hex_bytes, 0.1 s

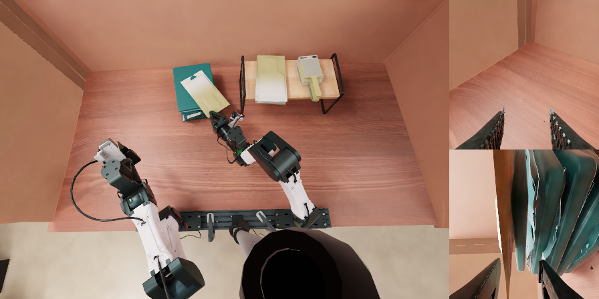R -72 807 423, -59 4 80, 3 100 -3, 31. L -400 677 230, -58 28 77, 80 0 60, 39. Camera 900, -2 95 31, 100 2 0

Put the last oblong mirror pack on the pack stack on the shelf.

8017F9802800800800A71800800800800800800915
